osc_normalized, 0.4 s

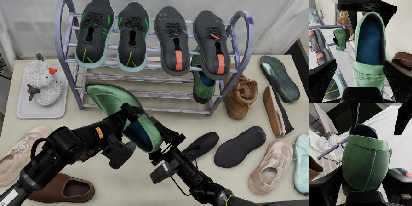R 260 -67 279, 75 65 11, 25 -44 86, 71. L 263 7 364, 47 -59 -65, -34 56 -76, 100. Camera -3 6 1046, 43 -10 -90, -5 -99 9

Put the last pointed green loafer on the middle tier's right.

[0.007, 0.000, -0.011, -0.012, 0.005, -0.008, 0.39, -0.040, 0.043, 0.056, 0.001, -0.001, -0.003, -1.00]
